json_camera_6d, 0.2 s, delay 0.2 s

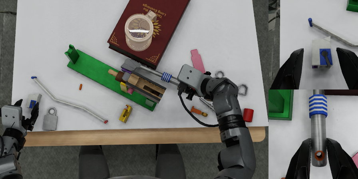R 147 -18 928, -53 -10 84, 42 -89 16, 21. L -319 43 919, 16 -74 65, 98 18 -4, 47. Camera 952, 0 -18 -98
{"right": {"position": [0.147, -0.018, 0.928], "rotation": [-0.737, -0.440, -0.512, 0.421, -0.893, 0.160], "gripper": 0.021}, "left": {"position": [-0.319, 0.043, 0.919], "rotation": [0.090, -0.644, -0.760, 0.983, 0.181, -0.036], "gripper": 0.047}}

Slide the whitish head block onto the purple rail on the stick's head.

{"right": {"position": [0.147, -0.018, 0.928], "rotation": [-0.738, -0.439, -0.513, 0.421, -0.893, 0.159], "gripper": 0.000}, "left": {"position": [-0.316, 0.035, 0.929], "rotation": [0.088, -0.644, -0.760, 0.982, 0.184, -0.042], "gripper": 0.046}}
